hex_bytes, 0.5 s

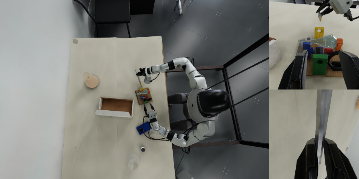R 24 1090 404, -77 64 -2, -63 -77 -13, 10. L 94 1071 159, -28 11 95, 96 -1 28, 38. Camera 1143, 0 97 25, 100 0 0

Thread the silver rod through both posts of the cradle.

7B277A8697E87B078EFFF8008008008008008008A0
